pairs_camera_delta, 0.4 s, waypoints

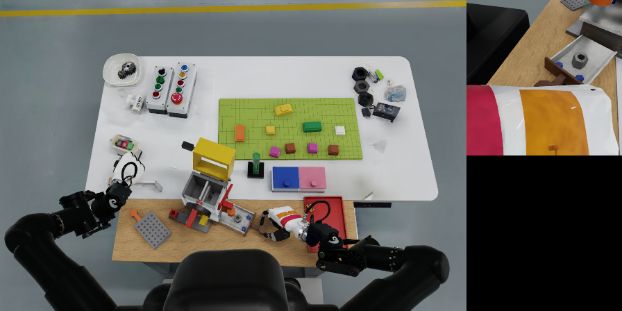R 95 235 1182, -79 47 39, -31 -86 40, 25, tips -71 112 181, -80 167 200, -69 120 145, -87 120 134, -108 124 127. L -355 82 1242, -32 42 85, 32 -80 51, 34, tips -1 139 171, 4 197 183, 17 144 132, 32 153 122, 53 161 116. Camera 1207, -2 -41 -91

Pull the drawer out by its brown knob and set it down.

R: position x=-8 y=+2 z=+7 rotation rx=+0.0 ry=+0.2 rz=+0.6 grip=-14 thumb thumb_x=+0 thumb_y=+0 thumb_z=+0 | L: position x=+0 y=+0 z=+0 rotation rx=+0.0 ry=+0.1 rz=+0.1 grip=+3 thumb thumb_x=+0 thumb_y=+1 thumb_z=+0 index index_x=+0 index_y=+0 index_z=+0 ring ring_x=+0 ring_y=+0 ring_z=+0
